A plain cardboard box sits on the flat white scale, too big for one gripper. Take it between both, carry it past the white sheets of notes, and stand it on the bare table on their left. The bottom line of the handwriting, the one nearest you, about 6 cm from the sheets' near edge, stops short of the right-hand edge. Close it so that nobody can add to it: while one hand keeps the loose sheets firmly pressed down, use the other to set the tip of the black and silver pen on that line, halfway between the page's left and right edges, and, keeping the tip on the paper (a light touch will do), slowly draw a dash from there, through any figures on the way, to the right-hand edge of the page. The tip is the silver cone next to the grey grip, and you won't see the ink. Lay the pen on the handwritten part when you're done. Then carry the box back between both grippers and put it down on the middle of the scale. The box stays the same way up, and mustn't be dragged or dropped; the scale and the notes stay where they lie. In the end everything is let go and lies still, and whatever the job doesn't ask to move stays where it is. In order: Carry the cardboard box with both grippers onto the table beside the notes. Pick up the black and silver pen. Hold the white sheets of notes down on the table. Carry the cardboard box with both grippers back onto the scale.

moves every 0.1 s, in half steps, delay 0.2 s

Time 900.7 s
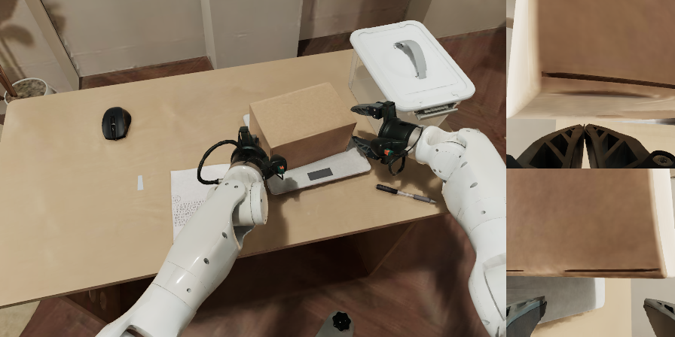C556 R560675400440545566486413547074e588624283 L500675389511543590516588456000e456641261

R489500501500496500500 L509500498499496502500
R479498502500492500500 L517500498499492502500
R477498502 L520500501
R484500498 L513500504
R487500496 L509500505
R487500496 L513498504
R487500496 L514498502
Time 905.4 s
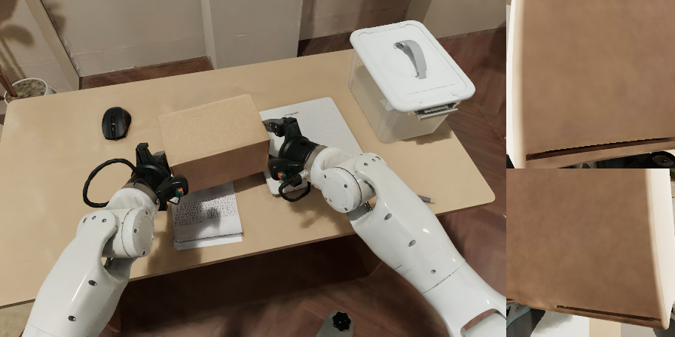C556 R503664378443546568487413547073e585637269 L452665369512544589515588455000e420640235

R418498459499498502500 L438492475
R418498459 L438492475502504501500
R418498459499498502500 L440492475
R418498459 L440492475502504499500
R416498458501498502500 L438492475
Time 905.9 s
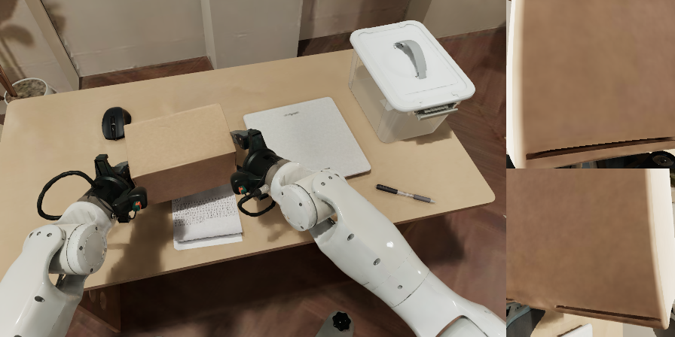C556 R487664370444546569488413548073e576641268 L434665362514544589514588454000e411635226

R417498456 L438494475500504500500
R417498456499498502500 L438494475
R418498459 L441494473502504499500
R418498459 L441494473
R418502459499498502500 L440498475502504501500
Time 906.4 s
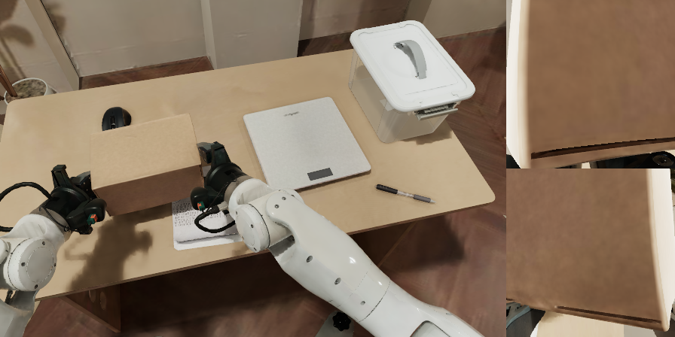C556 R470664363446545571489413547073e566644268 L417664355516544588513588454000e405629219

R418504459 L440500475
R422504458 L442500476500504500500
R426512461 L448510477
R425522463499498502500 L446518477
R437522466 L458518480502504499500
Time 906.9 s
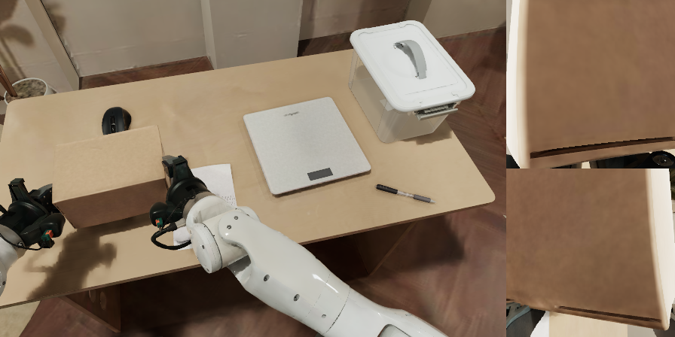C556 R453665355447545572490413548073e554645267 L401666349517544588512588454000e401623214

R446528469 L467524485
R455534475 L476530489
R461534477 L482530491
R472520482 L493516494
R477516485 L499512498
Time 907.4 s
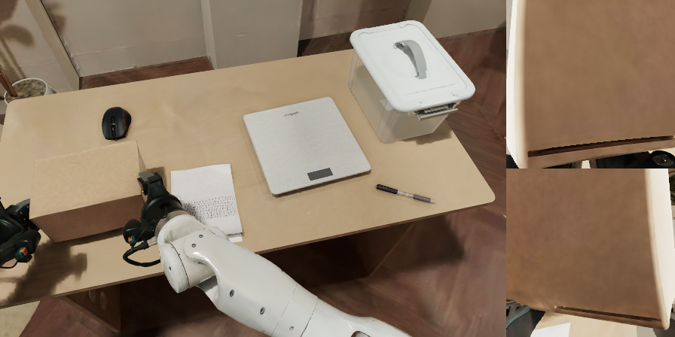C556 R442672350447545572491413548073e545645265 L389673344518544588511588454000e400622214

R479518486 L500514500
R480520484 L502516499
R481514486 L502510501
R483510487 L504506501
R485510488 L508506502
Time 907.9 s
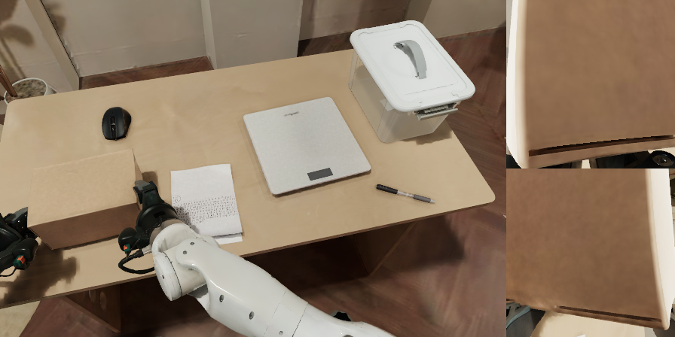C556 R439678349447545572491413548073e541645263 L387678343518544588511588454000e401624215

R487512488 L510508503
R488510490 L510506503
R488506490 L509502505
R488506490 L511500505
R490504491 L512498503
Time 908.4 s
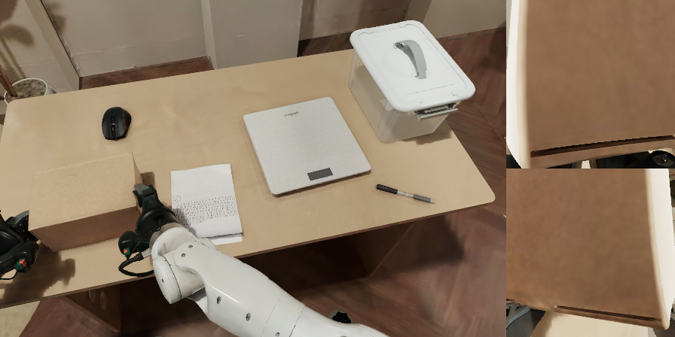C556 R438680349447545572490412547073e540645263 L386681343518544588511588454000e402625216

R491502489 L512498501
R491502489 L512498501
R491502489 L512498501
R491502489 L512496501
R491502489 L512496501
R491502489 L512498501
R491502489 L512496503
R490502491 L512496503
R490502491 L512496501
R491502489 L512496501
R491500489 L512498501
R491502489 L512496501
R500500492 L501496502
R512500493 L491494502
R521490498 L481486501
R528482506 L470478496
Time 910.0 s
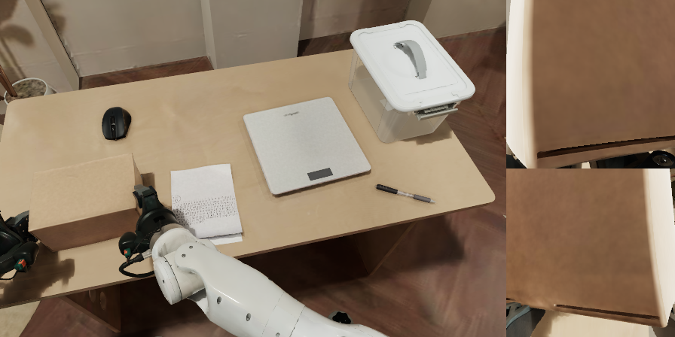C556 R438681348446545571490412547073e541645263 L386681343519543588511588454000e402625217

R534482505499494496500 L472476494
R543486503501488490500 L478480496498498501500
R556478507502480486500 L485472496493500502500
R565476505500474484500 L481458495493500504500
R554478509503482488500 L482464497
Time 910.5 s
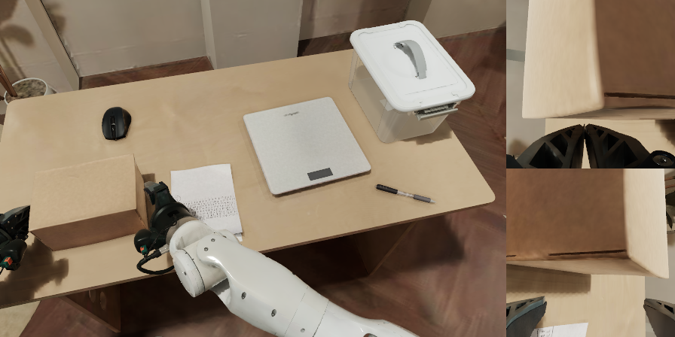C556 R446677348442548566482414547073e551646265 L382677342520544587512588453000e400622217

R557484512503482488500 L488464497493498502500
R567494506500476484500 L490456497489498501500
R560494516502484486500 L491454502495500505500
R555496511501482488500 L503468503495502505500
R566502508502476484500 L517472505491502504500
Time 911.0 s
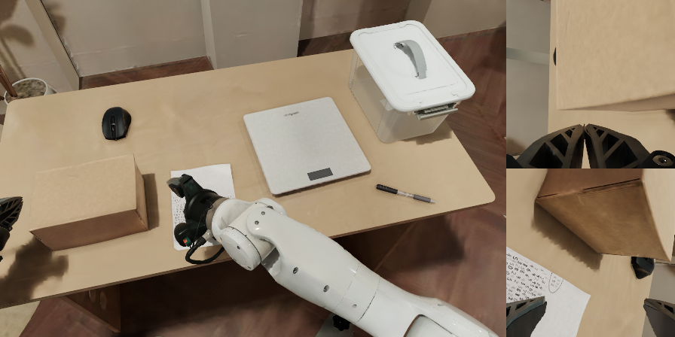C556 R460674348436556553462417540073e568642271 L380666342520550585510585448000e396616215

R562502517504484487500 L514472508493500502500
R556502513501482488500 L525480513493500502500
R566506508500476484500 L537490516491500504500
R562504517502486486500 L536490514
R558504514501484488500 L536494514496500501500
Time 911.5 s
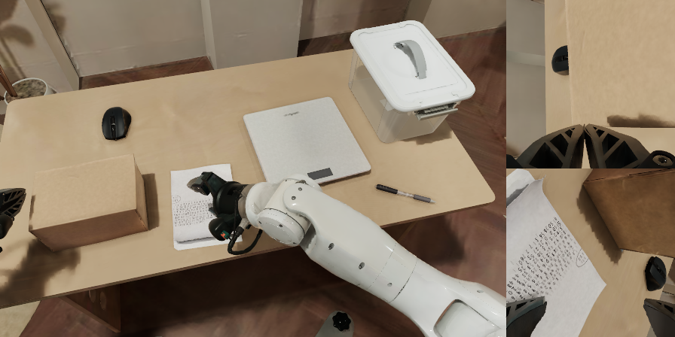C556 R473675348433563540444422530073e579636275 L386662344519556580508581441000e394613216

R568508508500476484500 L543502516491500502500
R564508518502484486500 L539498515493502502500
R560504516502482486500 L537496516495502503500
R570506511500476484500 L543500518493500502500
R560504516502486486500 L538498514
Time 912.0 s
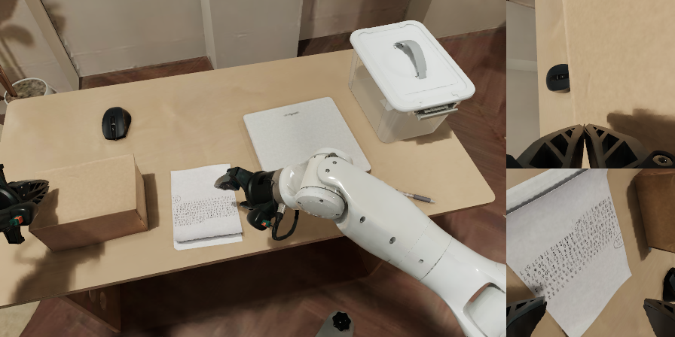C556 R488676350435571528431430516073e587629278 L396661348519561577506577437000e395615219

R559506512500484485500 L538496514494500500500
R567508506500476484500 L543500516491500502500
R562504517502484486500 L539496517
R559504512502482486500 L538498514495500503500
R570506509500476484500 L543500516491500504500
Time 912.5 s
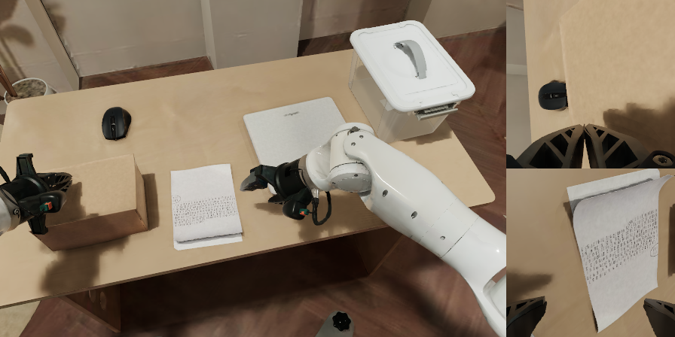C556 R503677351440579515421439501073e592622282 L407661351519566573505573432000e396618225

R560506515502484486500 L539496515494502500500
R558506514502484486500e514462518 L535496516496500501500
R568508508500476484500e523428531 L543500518493500502500
R565506514502484484500 L539498515
R565508512503484482500 L537496516494500500500
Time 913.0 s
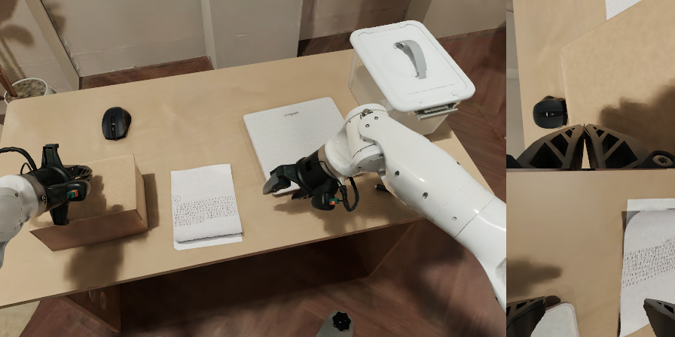C556 R516678352447585504416449483073e594614285 L417661355518571568503569428000e399621231

R571510507501476482500e500382544 L541500516491500502500
R573510514501482482500e494404536 L537498516496500501500
R577510513501480480500e484420529 L533500515493500502500
R578510509501474480500 L541502516491500502500
R563506511502482484500 L535498516
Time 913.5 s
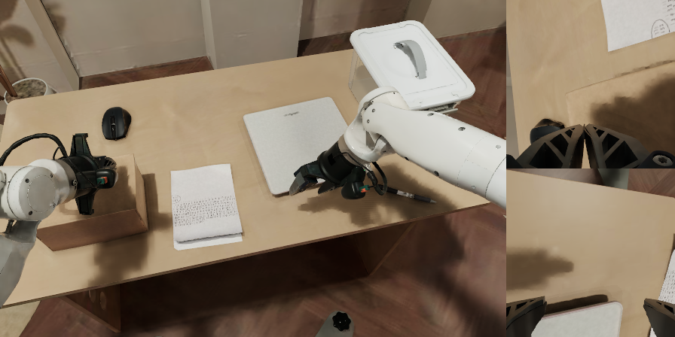C556 R530679354458591496415459467073e596593294 L428661359518575564502565424000e403623240

R563506511502484484500 L534502513494500500500
R570506509501476482500e477468515 L539506515489498503500
R557502512502482486500 L535500516493500502500
R559502512502482486500 L533506515494500500500
R570504511502474484500 L536518514491498502500
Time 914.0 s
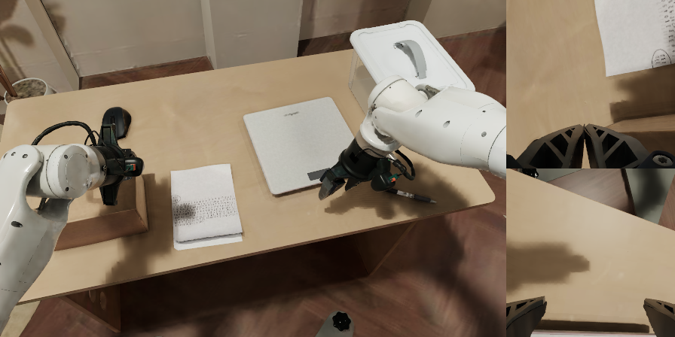C556 R546681355473596489419471449073e591582298 L439661362518579559500560420000e408625249

R557502512504482487500e474472512 L532516511493500502500
R558504510502482486500e472472513 L525524509493500502500
R573504508501474482500 L524536511491500502500
R559504510502482486500 L521532506492500500500
R556504509502482486500 L515536504491498502500
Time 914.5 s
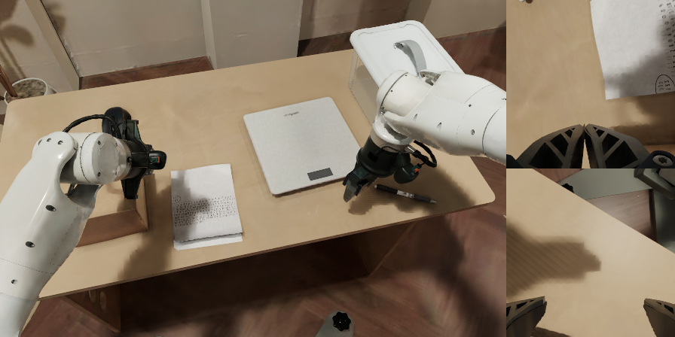C556 R561682356487598486428481433073e586577301 L447666366517583554499555416000e413626256

R568504510500474484500 L517546507491498504500
R556502509502480486500 L516540502491500502500
R558504510502480486500 L512540503494500500500
R564504507502474484500 L513546506491500502500
R556504507502482486500 L514542502491500502500
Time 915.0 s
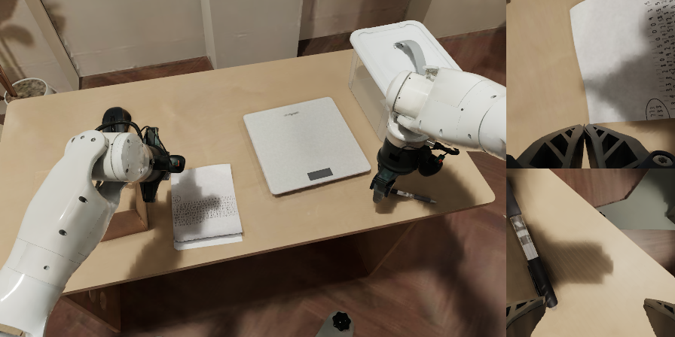C556 R575683358503599486441490420073e583576302 L453675367516586548497549413000e419627261

R545502504501484490500 L508530502
R544502506501484490500 L505526504496498501500
R540502505501486490500 L506526500
R532502505500488492500 L504520501496498501500
R526502503500490494500 L500518500
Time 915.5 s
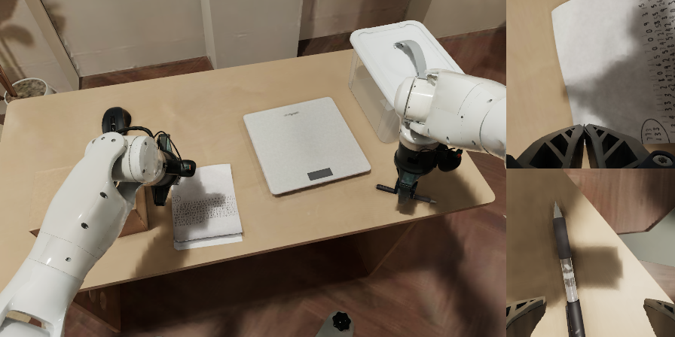C556 R588684359516598488455497411073e582576302 L457683368516589544497545411000e423628264

R522502504501492496500 L500512500
R518502503501494496500 L498510501
R518502501501494496500 L498510499498500501500
R518502501499494496500 L498510499
R518502501499494496500 L498510501
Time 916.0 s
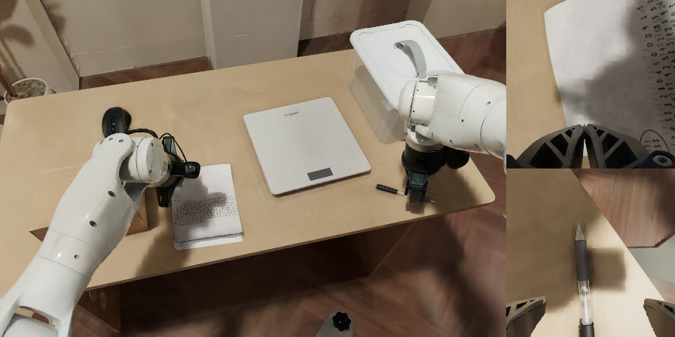C556 R593684360522597490462499408073e582576302 L458686368515589542497543410000e425628265

R516502502 L498510499
R508502500 L496506499
R504502501 L496504499
R504502501 L496504499
L496504499
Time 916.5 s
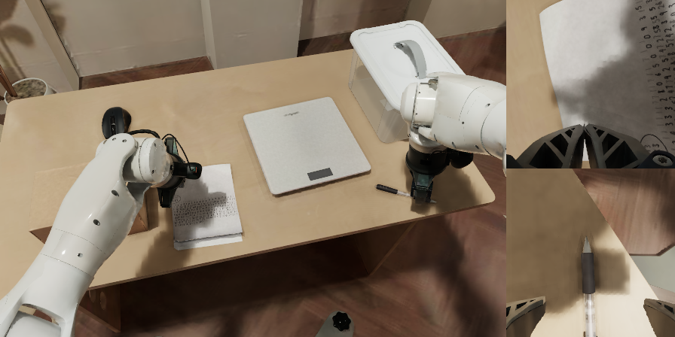C556 R596684360524597491465500406073e582576302 L459687369515590542496543410000e426628265

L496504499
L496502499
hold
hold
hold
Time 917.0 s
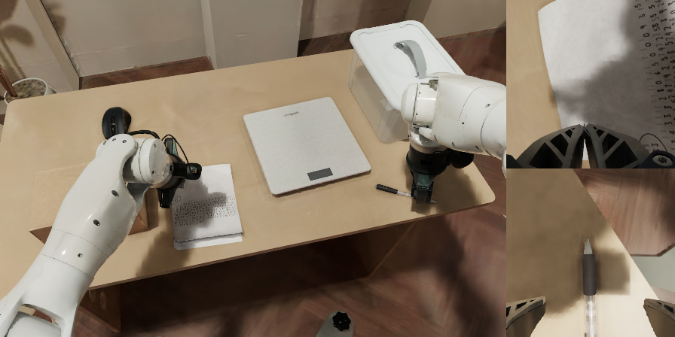C556 R596685360524597491465500406073e582577302 L458687368515590542496543410000e426629265

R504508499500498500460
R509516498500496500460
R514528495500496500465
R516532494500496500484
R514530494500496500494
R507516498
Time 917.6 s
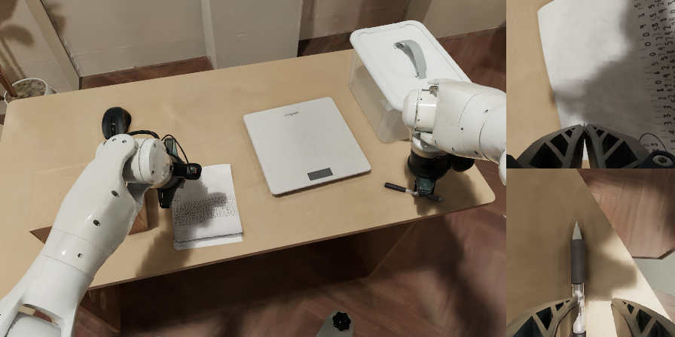C556 R599689360524597491467500405028e582579302 L458687368515590542496543410000e426629265

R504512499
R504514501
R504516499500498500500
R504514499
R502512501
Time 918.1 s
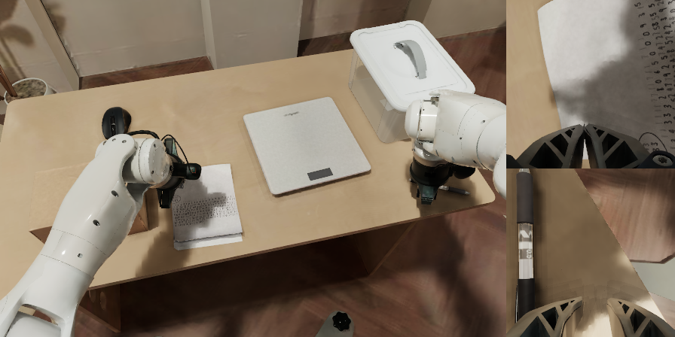C556 R601693359525597492469500405025e582583302 L458687368515590542496543410000e426629265

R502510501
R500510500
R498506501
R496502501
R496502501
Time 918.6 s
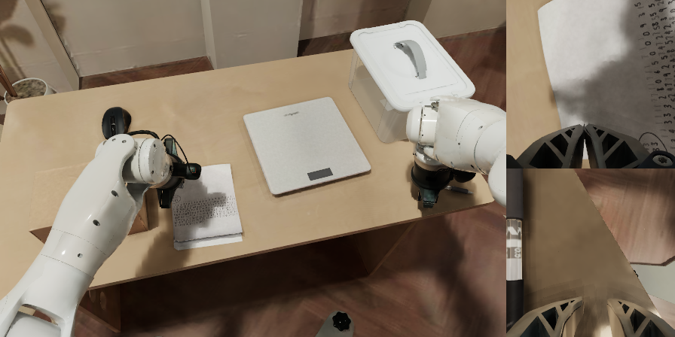C556 R603696359525596492469500405024e582585302 L458687368515590542496543410000e426629265

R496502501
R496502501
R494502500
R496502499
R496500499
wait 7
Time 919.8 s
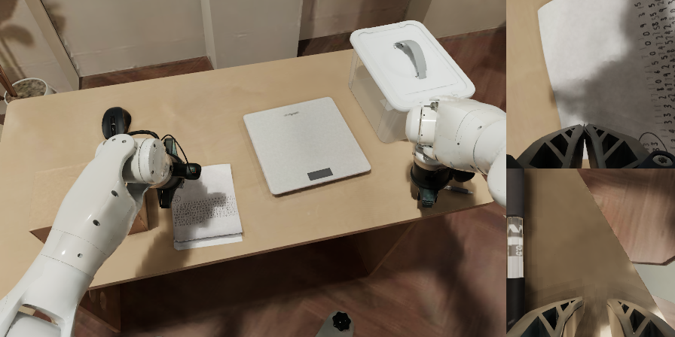C556 R602696359525597492470500405024e583585302 L458687368515590542496543410000e426629265

R504492501502498499500
R510482503504498499500
R533472509511498497500
R552466514516498494500
R566476516514498494500
R569488519512498493500
R558494514510500494500
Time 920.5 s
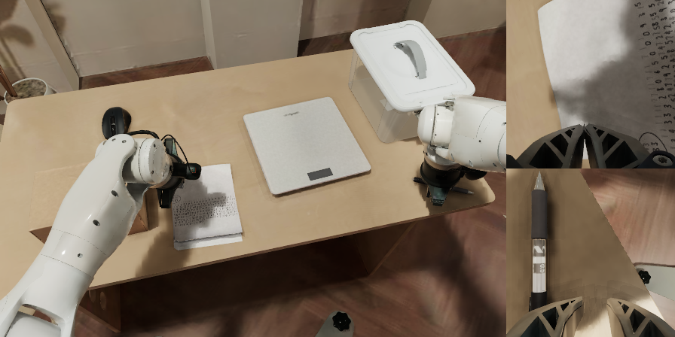C556 R608692361526597501472508404024e587579300 L458687368515590542496543410000e426629265

R549502509507500496500
R547506511505500495500
R545508508
R535504508503500497500
R527506507
